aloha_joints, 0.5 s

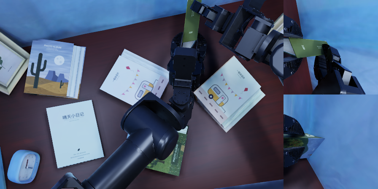R joints -1 -24 9 -101 -79 31 -36, 518 -209 150, 71 18 -69, -31 -79 -53, 24. L joints -13 4 -60 -80 30 7 34, 436 -161 139, 82 -39 -42, -37 -92 15, 39. Camera 166 45 950, 18 -4 -98, -24 -97 0
[-0.226, 0.075, -1.047, -1.395, 0.528, 0.116, 0.593, 0.37, -0.020, -0.410, 0.151, -1.759, -1.373, 0.543, -0.621, 0.23]

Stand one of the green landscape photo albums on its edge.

[-0.225, 0.074, -1.045, -1.393, 0.526, 0.116, 0.594, 0.24, -0.021, -0.410, 0.151, -1.759, -1.372, 0.543, -0.621, 0.66]
